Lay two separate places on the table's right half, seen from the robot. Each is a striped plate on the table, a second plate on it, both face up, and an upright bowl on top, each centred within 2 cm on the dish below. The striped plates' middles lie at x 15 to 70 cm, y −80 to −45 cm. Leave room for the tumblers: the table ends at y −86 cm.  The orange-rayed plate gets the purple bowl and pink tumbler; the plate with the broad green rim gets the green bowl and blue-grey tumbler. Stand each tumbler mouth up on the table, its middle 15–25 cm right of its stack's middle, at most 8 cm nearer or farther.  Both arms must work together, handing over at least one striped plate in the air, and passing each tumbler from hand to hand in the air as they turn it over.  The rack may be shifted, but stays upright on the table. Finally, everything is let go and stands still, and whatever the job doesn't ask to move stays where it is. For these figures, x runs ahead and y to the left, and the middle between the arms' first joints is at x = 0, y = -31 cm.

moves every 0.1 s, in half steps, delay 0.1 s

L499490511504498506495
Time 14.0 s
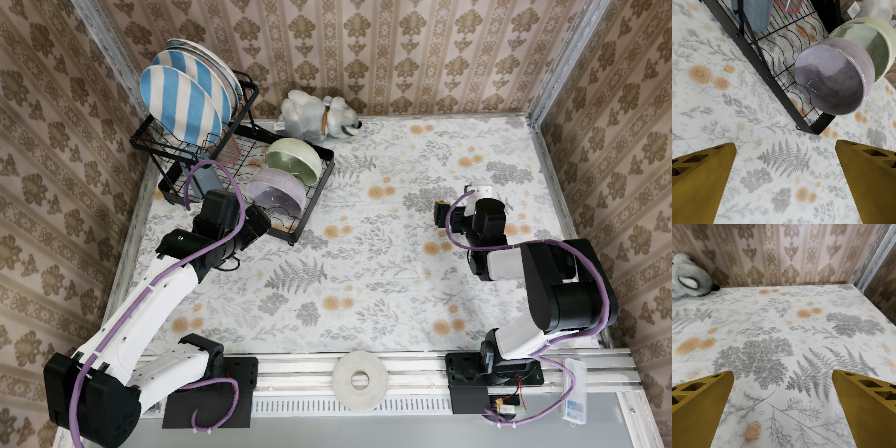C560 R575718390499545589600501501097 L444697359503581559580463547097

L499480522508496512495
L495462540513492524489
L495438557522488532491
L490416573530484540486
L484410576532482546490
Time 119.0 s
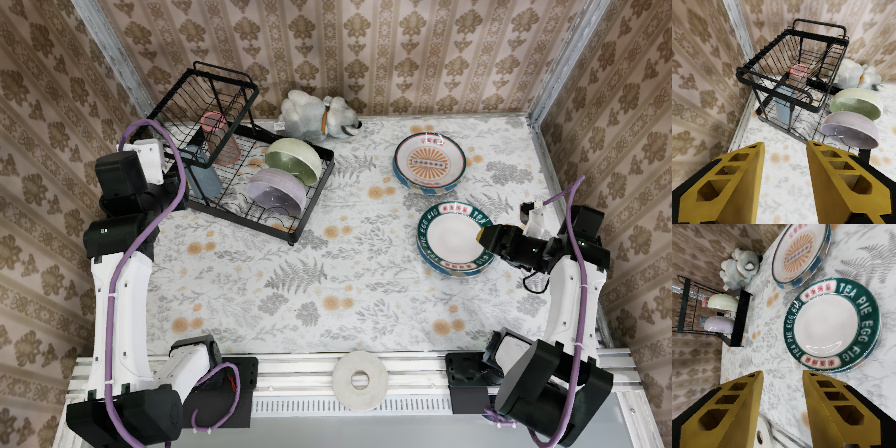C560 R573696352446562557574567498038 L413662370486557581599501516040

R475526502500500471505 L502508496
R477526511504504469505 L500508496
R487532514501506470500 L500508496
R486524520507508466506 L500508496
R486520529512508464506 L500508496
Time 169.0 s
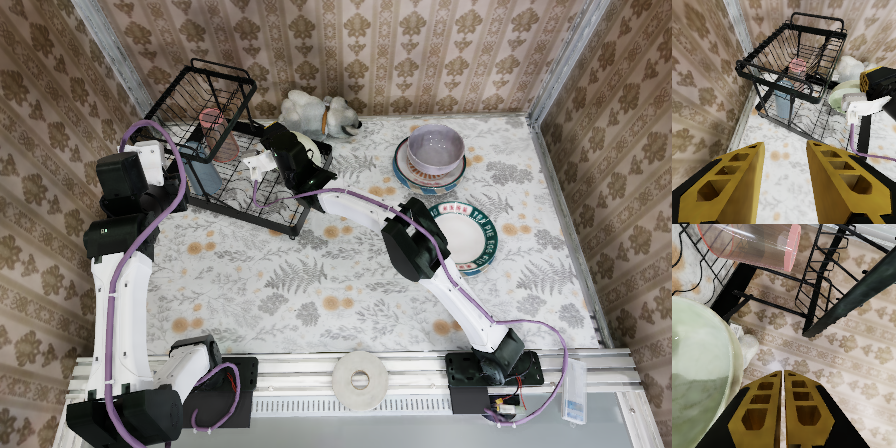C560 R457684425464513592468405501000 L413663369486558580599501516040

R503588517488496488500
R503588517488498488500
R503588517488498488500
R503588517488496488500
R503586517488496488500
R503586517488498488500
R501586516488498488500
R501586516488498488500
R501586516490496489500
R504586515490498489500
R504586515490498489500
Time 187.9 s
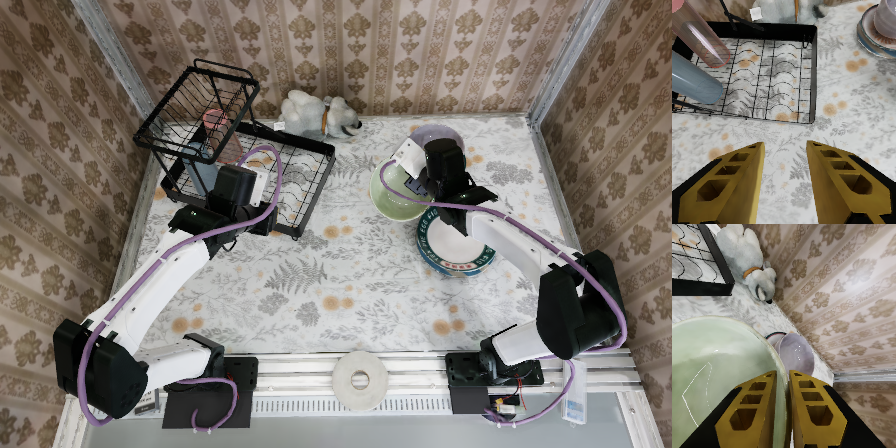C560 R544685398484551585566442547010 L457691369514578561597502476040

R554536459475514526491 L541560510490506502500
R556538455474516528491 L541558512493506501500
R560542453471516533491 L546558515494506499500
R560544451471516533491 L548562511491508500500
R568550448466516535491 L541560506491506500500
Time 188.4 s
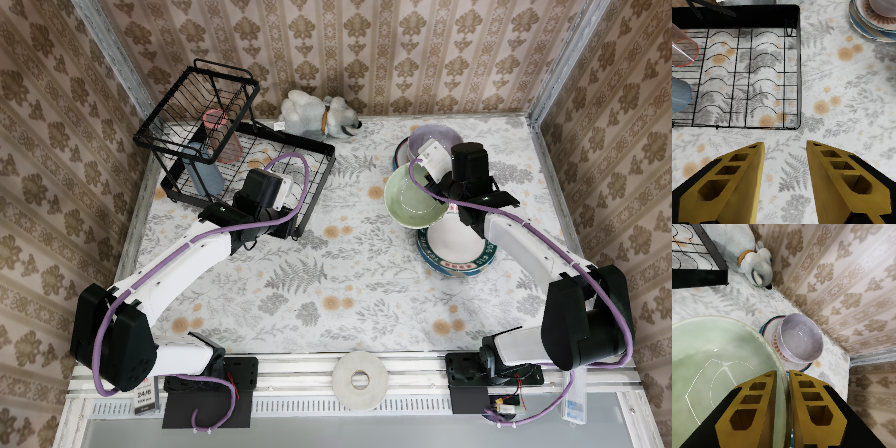C560 R555690395484557580576455547010 L465701371516581556595502470040

R566552444465516537491 L533548504492506498500
R553552443465512537491 L529540505495504497500
R552554440464514539491 L520532500495502497500
R548556439464512540491 L512524497
R544554439464512539491 L509520495
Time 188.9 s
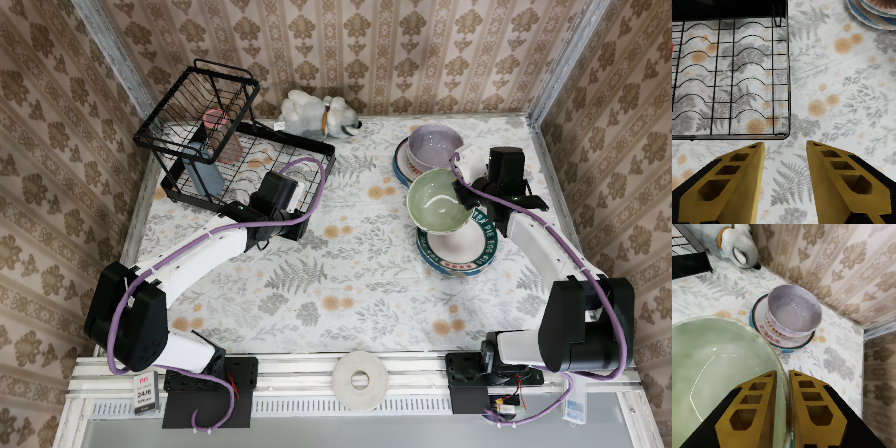C560 R572696391482565574587476543010 L470706373518582554594502467040

R535552439465510537491 L505522494494500499500
R520552443466508535491 L505522494494502499500
R510552445467506533491 L505522494494502499500
R505552447468504531491 L505522494493502501500
R500552452469504530491 L503522493493500501500
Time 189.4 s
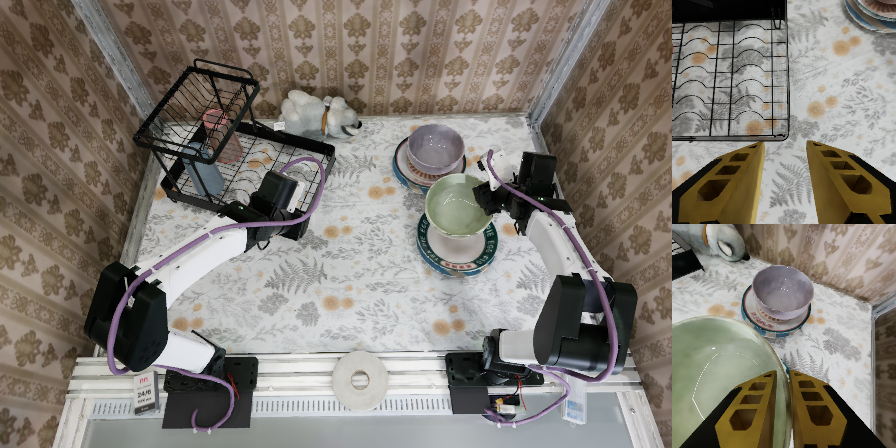C560 R581698388480568570591487538010 L470706373518582555594501467040

R492548455472502527491 L503522493493500501500
R489548457471502524491 L503522493493500501500
R491546458474502523491 L503522493493500501500
R493548457471502524491 L503522493493500501500
R498548457471504524491 L503520493
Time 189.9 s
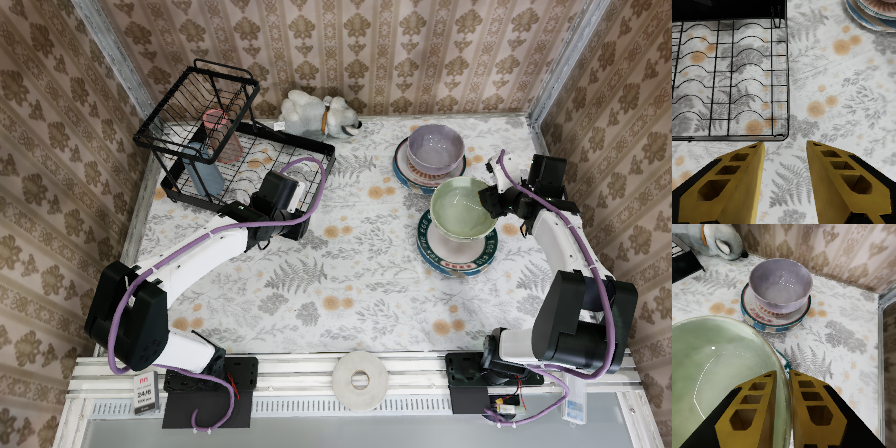C560 R584700386477569568593494537010 L471707373518582554594501467040

R493546457471502524491 L503514495
R487540461475502521491 L500508496
R480534462477500520491 L500506496
R479532464477500520491 L500506496
R479532464478500519491 L500506496
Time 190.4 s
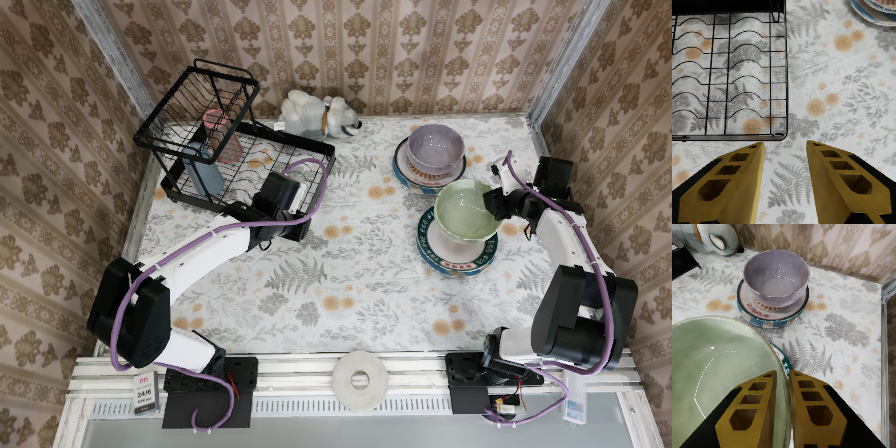C560 R586702385477571567593497536010 L471708372517583553595501467040

R479532464478500519491 L500508496
R479532464478500519491 L500506496
R481532465478500519491 L500506496
R481532465478500519491 L501504498
R481532465478502519491 L501506498
R479532464478502519491 L501506498
R479532464478502519491 L499504497
R481532465478502519491 L499504497
R481532465478502519491 L501504498
R479532464477502520491 L501504498
R481532465478502519491 L501504498
R479532464478502519491 L499504497
R479532464478502519491 L499504497
R500500500500500500491 L500500500
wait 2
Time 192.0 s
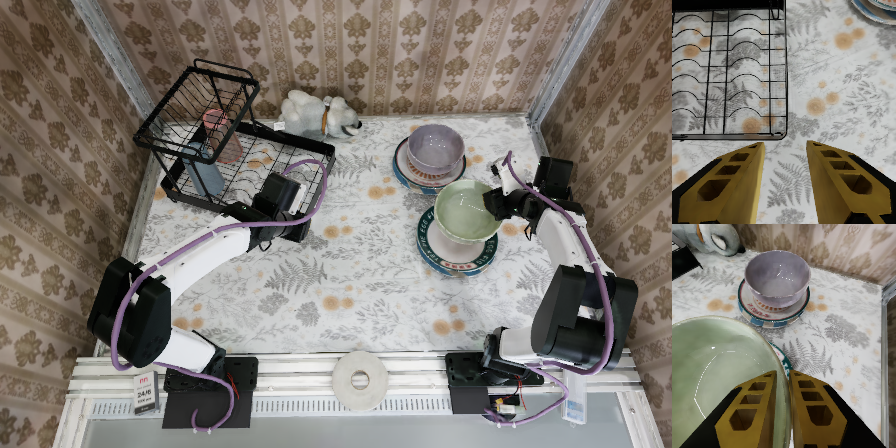C560 R587702386477569568593494537010 L471708372517584552595501467040

R497506492494502504491
R494510489492504507491
R495512487490504507491
R495512487490504507491
R495512487490504507491
R494512489491504509491 L503514508
R494510489491502509491 L508528517
R494510489492502507491 L512550530
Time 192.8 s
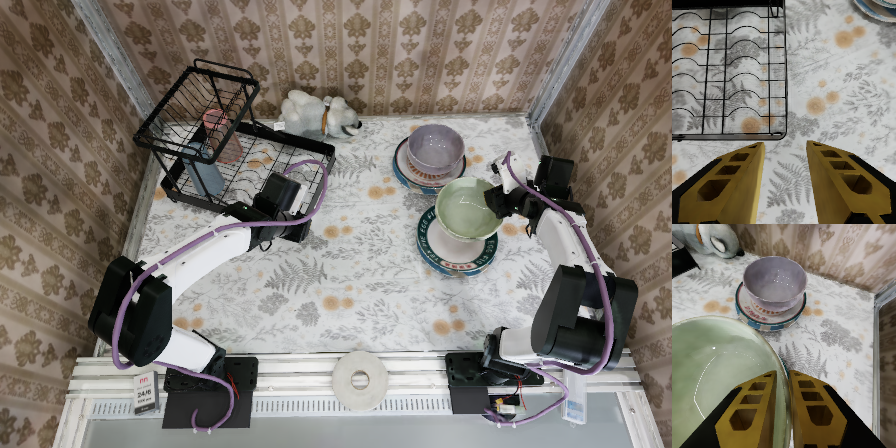C560 R587701386478569569592493537010 L471710372517584551594501467040

R492510488492502507491 L517560539505502498500
R492510488492502507491 L518560542505502498500
R492510488491502509491 L517554539506502496500
R494510489492502507491 L514542537505502498500
R494512489492502507491 L507540528
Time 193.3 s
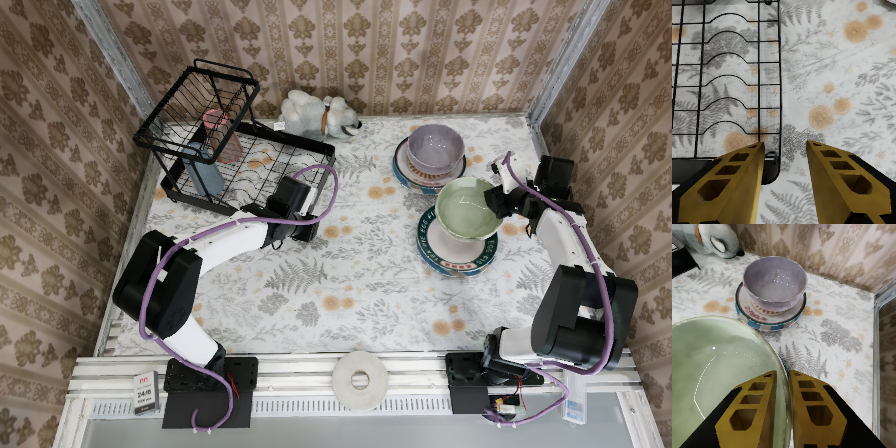C560 R587701386478569569592493537010 L475721379518584552594500467040

R492512488491502509491 L500530515
R492510488491502509491 L494524504
R492510488492502507491 L489520495496502505460
R492510488492502507491 L488518492496502505460
R494512489492502507491 L490520489493502506484
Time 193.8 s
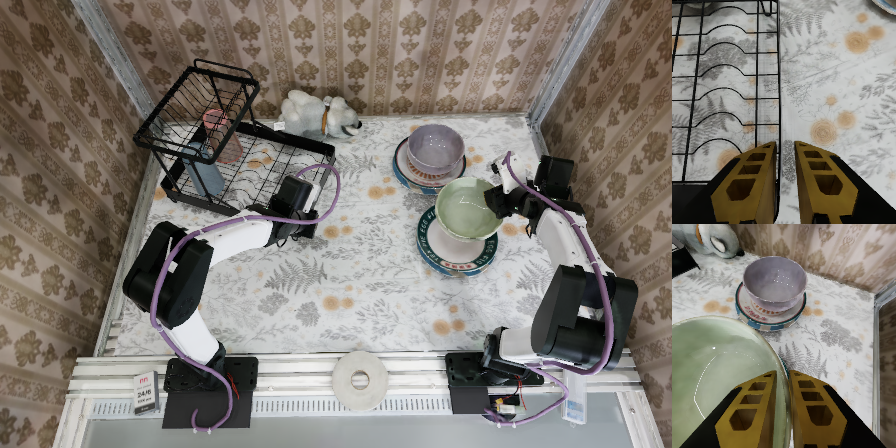C560 R587701386478569569592493537010 L477723383520581555594499466009

R494510489492502507491 L491522487493500506500
R492510488491502509491 L491520487493500506500
R492512488491502509491 L491520487493500506500
R492510488492502507491 L489520486493500506499
R494510489492502507491 L489520486492500507499
R494510489492502507491 L481520475492502507499
R492510488491502509491 L473522463492504507499
R492510488491502509491 L465522448492508507499
R492510488492502507491 L456522433492512507499
R494510489492502507491 L450522424492514507499
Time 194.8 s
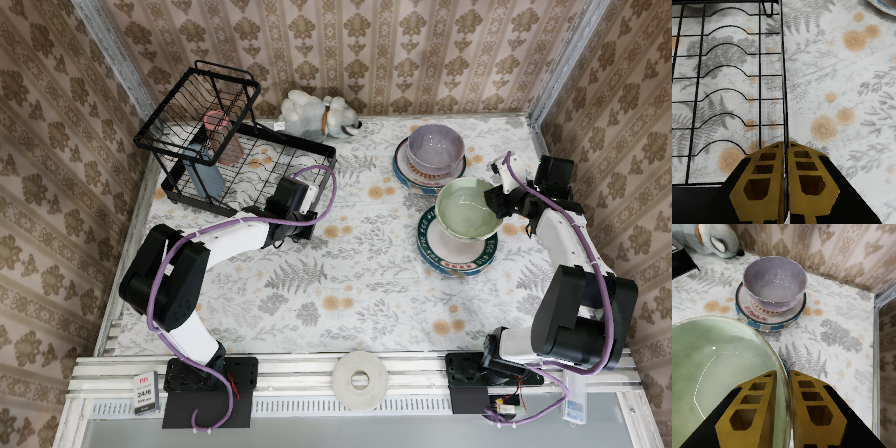C560 R587701386478569569592493537010 L475722380523581554593498463002

R492510488492502507491 L443522418492516507498
R492512488491502509491 L435522412491518509498
R494512489491502509491 L433522407491520509498
R494510489492502507491 L429522405491520509499
R492510488492502507491 L428522403491520509498
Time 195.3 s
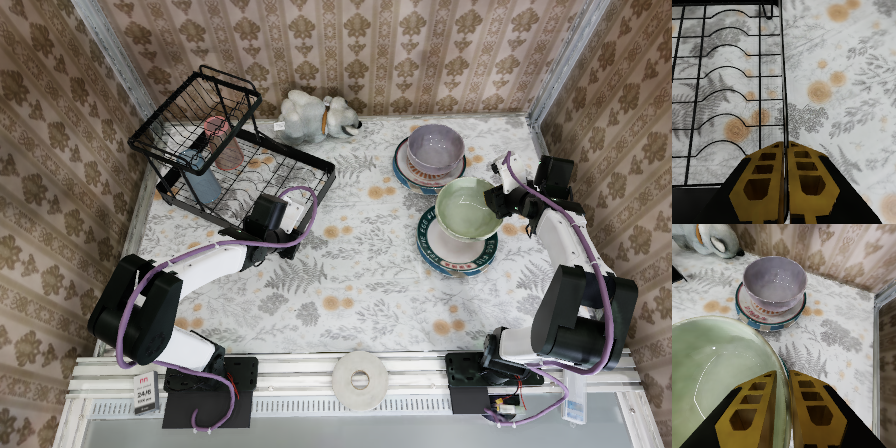C560 R587701386478569569592493537010 L468722368530580552588498453002

R494510489492502507491 L434522410491518509499
R494510489491502509491 L441522418490514511498
R494512489491502509491 L456520442490508511498
R492510488492502507491 L467520458490504511498
R492510488492502507491 L475520473491500509538
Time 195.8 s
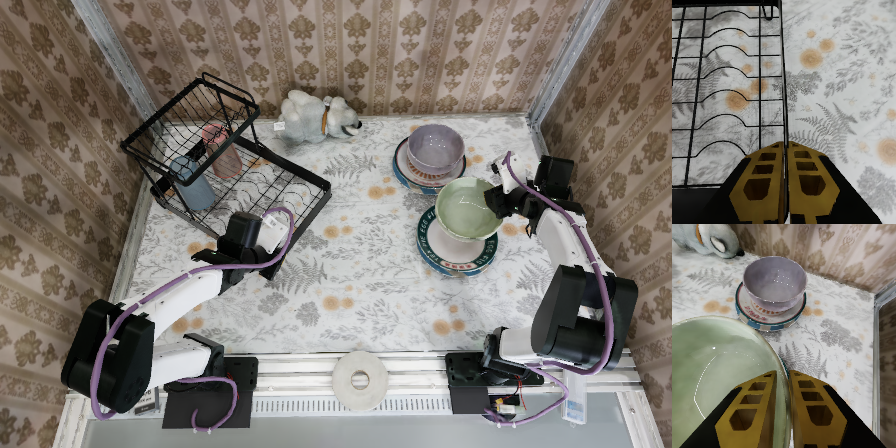C560 R587701386478569569592493537010 L461722357535580549583498444002

R492510488492502507491 L480520477491500509538
R492512488491502509491 L482518483493500510524
R494510489492502507491 L484518486493500510500
R494510489492502507491 L480496482493500510500
R494510489492502507491 L476474476493500510500
R494510489492502507491 L471446471494498508500
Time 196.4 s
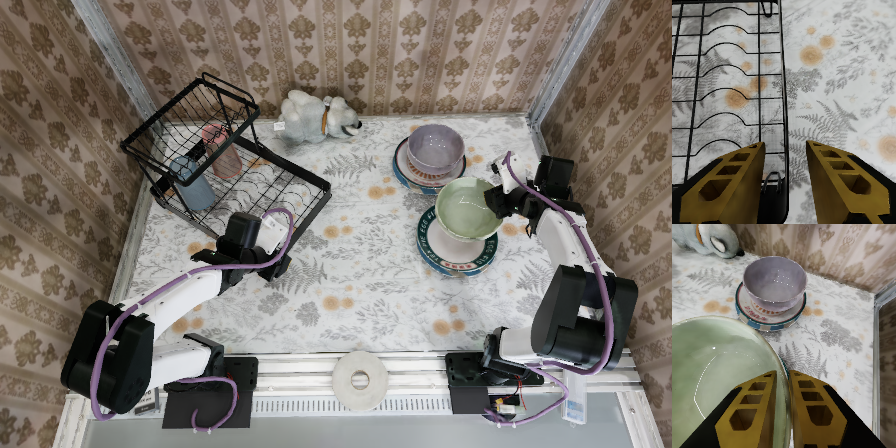C560 R587701386478569569592493537010 L460722356534582547583498444039

R494510489492502507491 L469422472498496508500
R494510489492502507491 L472418480502496505500
R493508490493502506491 L471434502510484507509
R494506493496500505491 L467456520515470509509
R496504494 L467468538522460510513
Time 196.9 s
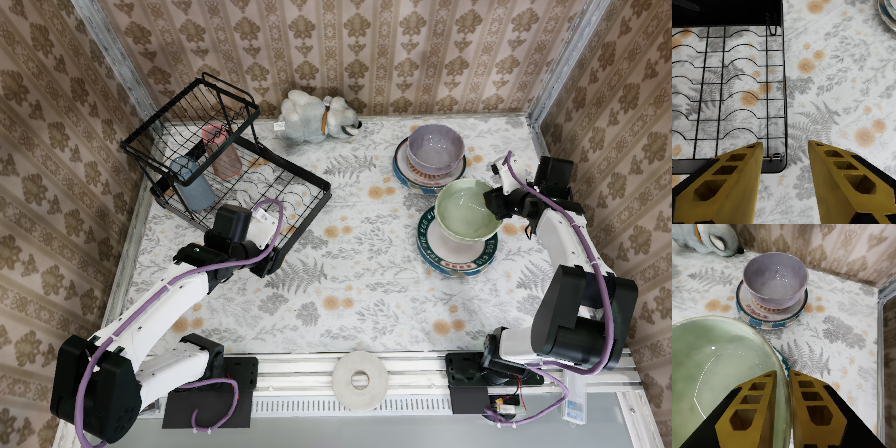C560 R587702385477570568593495536010 L457711355531581550585500448047

R495504496 L469464556532452508509
R495504496 L473458571540450505512
R495502496 L474458580544448505508
R495504496 L471462581544446505512
R495504496 L469464580545444503508
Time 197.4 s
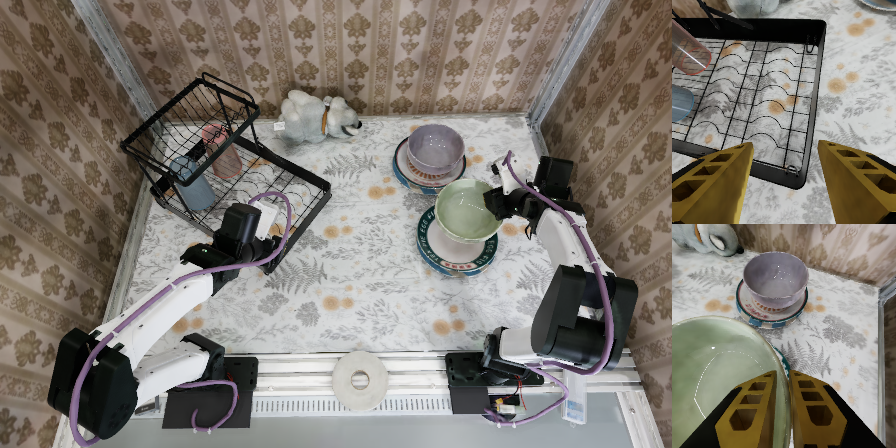C560 R587702385477570568593495536010 L455708364512573567595512470066

R495504496 L467460580546444501512
R495504496 L466460577547444502508
R495504496 L466458577547444502511
R495504496 L466456577549444503508
R497514492495502506491 L465454581550442501509
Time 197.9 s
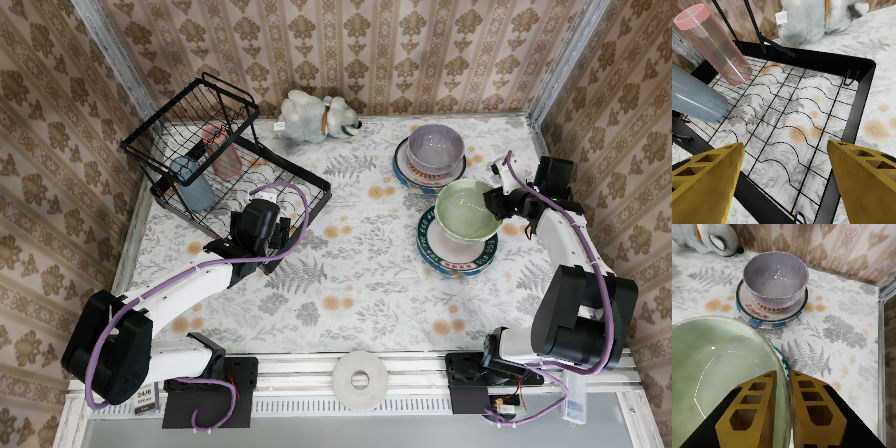C560 R587702385477570567593495536010 L452707375491561579598519497082

R496524489492504507491 L462448586554444499505
R495534487489506510491 L461446592556444498500
R495546482486508511491 L457450592558444498500
R497554479483510512491 L453458595558444498500
R497558479482510511491 L444464593558442498500
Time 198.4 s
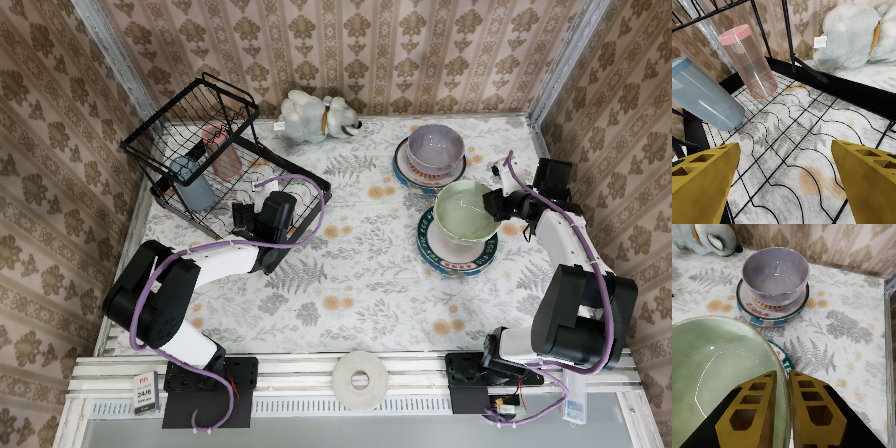C560 R586705384476572565594502533010 L447710391464541584593521530089

R498544486488508508491 L454458567547456498500
R499540488490508507491 L457458559546458497500
R499540488490506507491 L459458556543460498500
R500538491491506505491 L460468557540460499500
R502536492491506505491 L457478544533464500500
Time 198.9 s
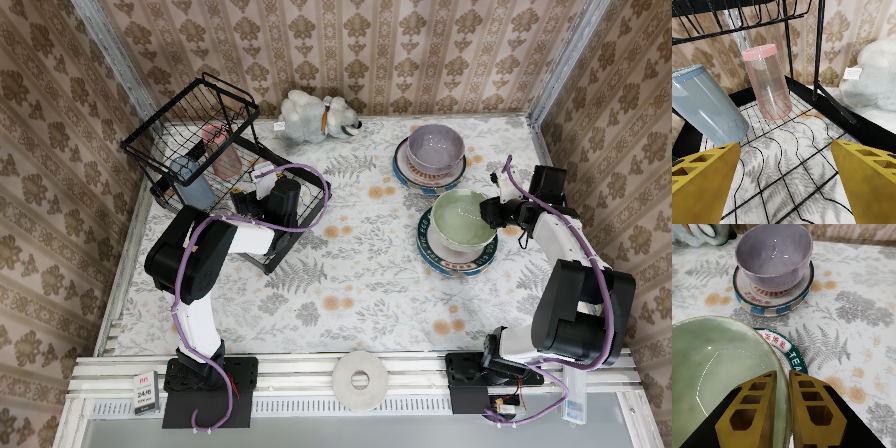C560 R586711381475575561595509528010 L442711404446524581584513553089

R502532492494506504491 L462478533529468500500
R503528495495504502491 L467476529526472501500
R503528495495504502491 L469478523523474502500
R503526495495504502491 L472482518518476504500
R503524495 L475482511514480504500
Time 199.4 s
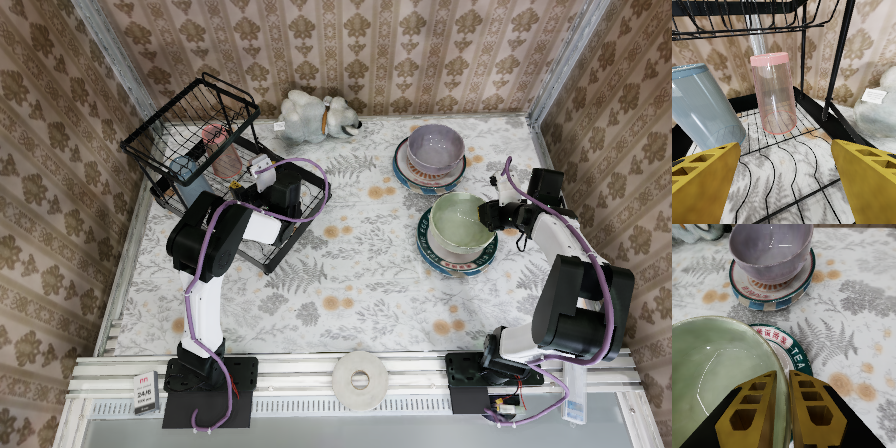C560 R585713381475576559596511526010 L439711410438516576578506562089

R503522495 L476482509512482503500
R503520495 L476484509512482503500
R502520496 L474490512510482502500
R504520497 L474492512509482504500
R502520496 L478492505507484503500
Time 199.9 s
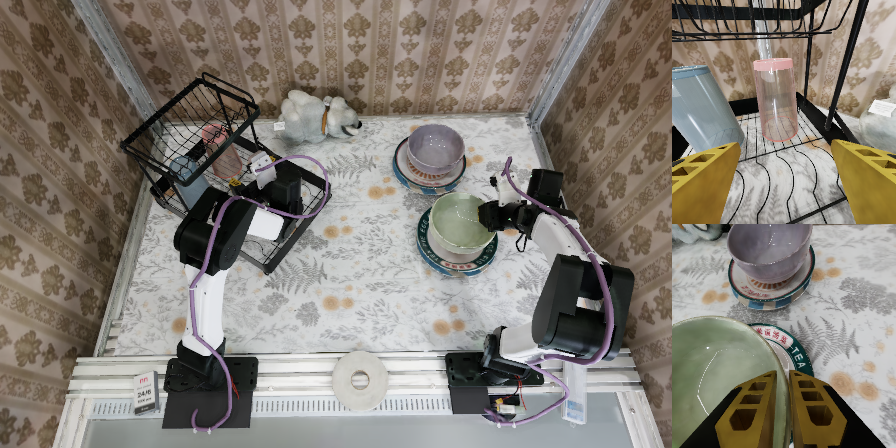C560 R585713381474576559596512525010 L438711413433512574574502567089

R503520495 L482490500505486503500
R503518495 L484488497505488503500
R503518495 L485488500504490502500
R502518496 L486490498504490502500
R502518496 L486490498503490504500
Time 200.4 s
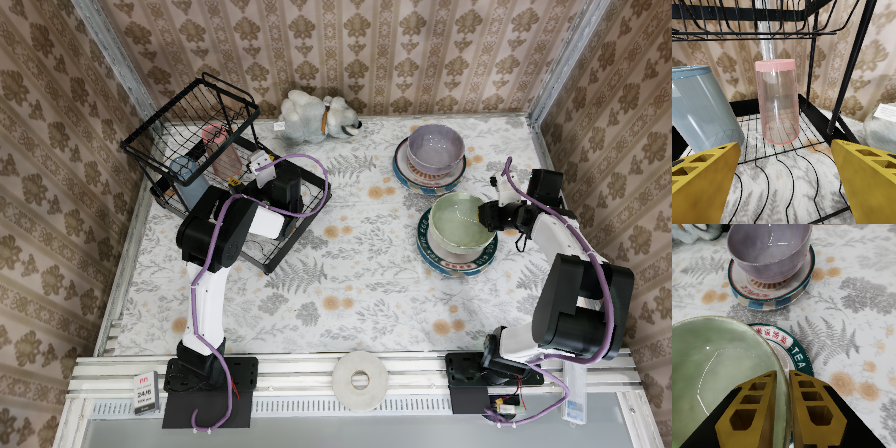C560 R585713381474576559596512525010 L437711414432511572573501569089

R503518495 L486492498503490504500
R503518495 L486492498503490504500
R503518495 L486492498503490504500
R502518496 L486492498503490504500
R503518495 L486492498501490503500
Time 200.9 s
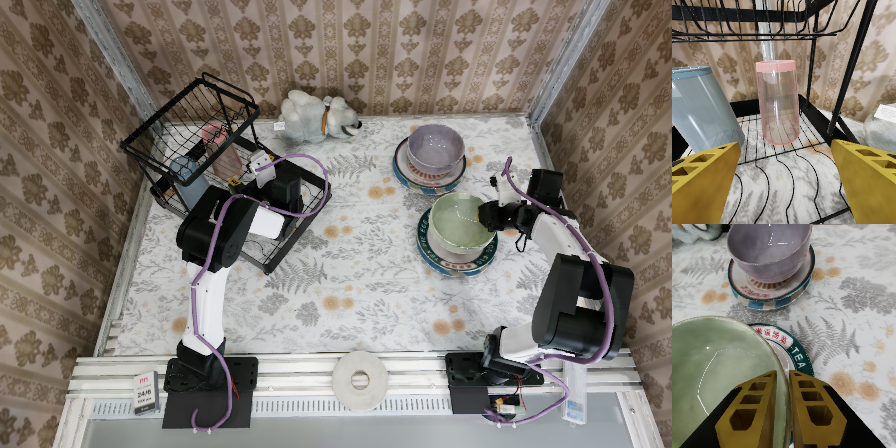C560 R585714381474576559596512525010 L437710414432510572573501569089

R502516496 L486492498501490503500
R503512499 L487492499501490503500
R503512499 L486494498501490503500
R503512499 L486494498501492503500
R503512499 L486496498501492503500
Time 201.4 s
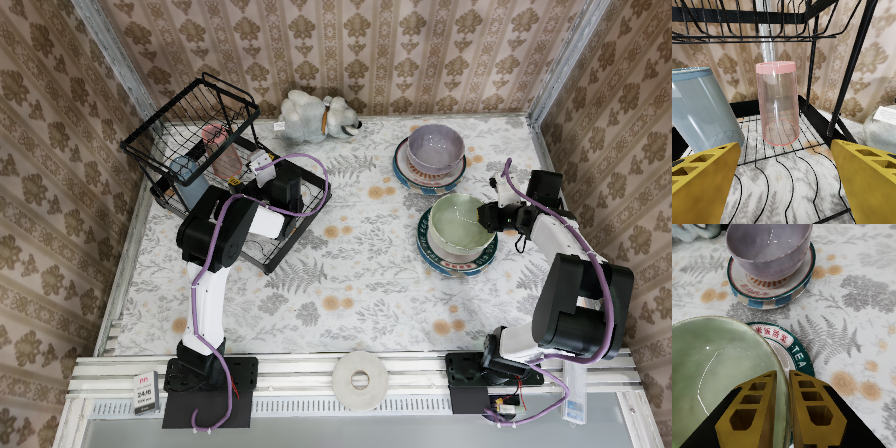C560 R585714380474577559596513525010 L437710414431510572572501569089

R504512497 L486496498501492503500
R504512497 L486496498501492503500
R504512497 L486496498501492503500
R504512497 L486496498501492503500
R504512497 L486496496501492503500
R503510499 L492496498501494503500
R503506499 L496496498
R504502502 L497496501
hold
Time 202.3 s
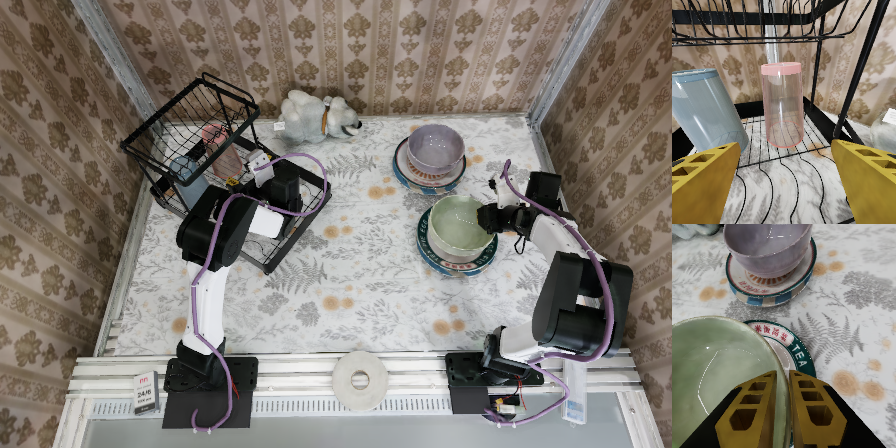C560 R585715380474577558596513525010 L435710414429509570570502571089

hold
hold
hold
hold
hold
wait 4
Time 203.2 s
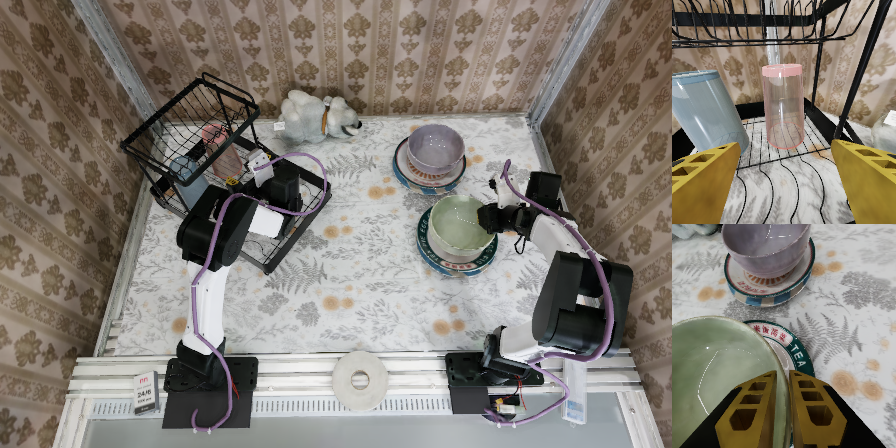C560 R586716380475577559596512525010 L435710414429508570570502571089

hold
R503504504504498497491 L490504513
R504508506506496492491 L477508527502498501500
R505520504503496493491 L460514543503498504500
R504528502503496493491 L452518555503500504500
R502532501503496495491 L455516559503502504500
R500530500 L461508559504504502500
